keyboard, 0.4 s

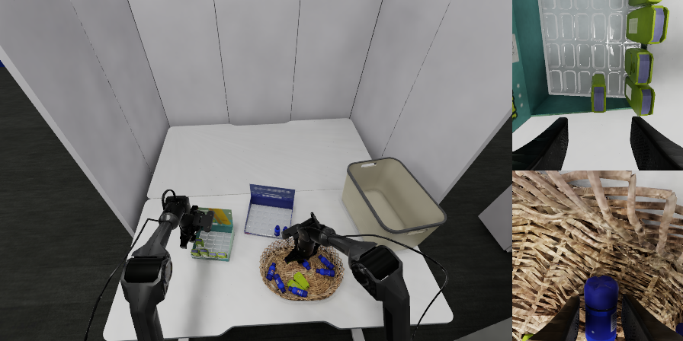R 152 951 441, 0 100 0, 88 0 48, 32. L -262 872 508, 2 100 10, -12 10 -99, 47. Camera 994, -2 72 69, 100 3 0

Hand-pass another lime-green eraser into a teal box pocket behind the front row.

R> a1 r46 s46 i4 q2 j1
